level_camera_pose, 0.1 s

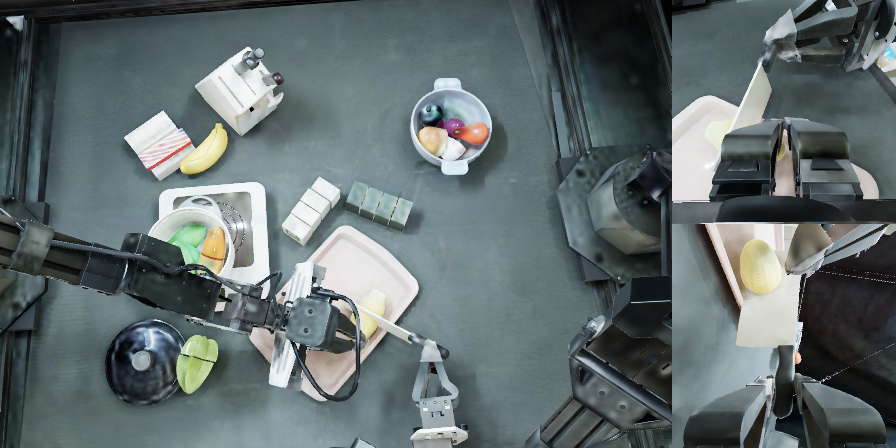R 118 730 51, -8 20 98, -17 -97 18, 15. L 25 738 64, 84 52 -18, -21 0 -98, 0. Camera 798, -1 96 29, 100 1 0
R529683263492520598483403518015 L506684266584552482479500402000

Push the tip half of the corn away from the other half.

R530682262491522597484403521000 L507689266584551482479501402000
